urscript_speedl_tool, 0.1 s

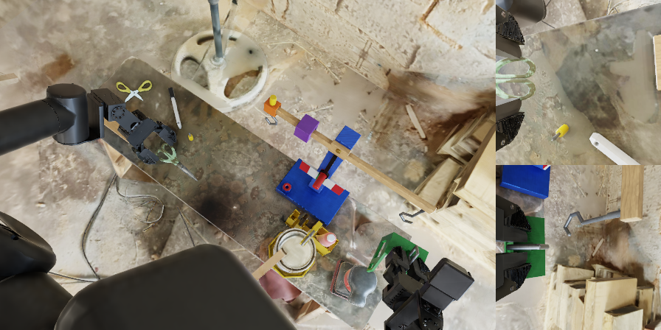R 355 750 67, 39 69 61, 84 1 -54, 12. L -253 897 390, 31 95 -9, 66 -15 74, 48. Camera 995, 0 93 36, 100 0 0

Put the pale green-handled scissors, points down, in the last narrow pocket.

speedl(in_tool([-0.067, -0.017, -0.034, 0.07, -0.10, -0.04]), a=5) # right
rq_move(255) # right
speedl(in_tool([-0.030, 0.008, 0.001, -0.03, -0.04, 0.16]), a=5) # left
rq_move(140) # left
